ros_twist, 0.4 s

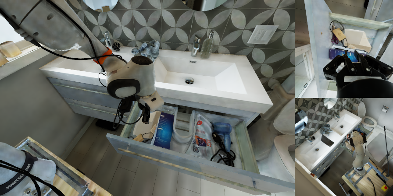R 434 -303 -80, -1 0 -100, 94 33 -1, 35. Camera 122 -491 451, 61 35 -71, 45 -89 -5

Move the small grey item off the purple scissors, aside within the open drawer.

twist: {linear: {x: -0.006, y: -0.006, z: -0.091}, angular: {x: -0.01, y: 0.00, z: -0.03}}
gripper: {position: 0.035}
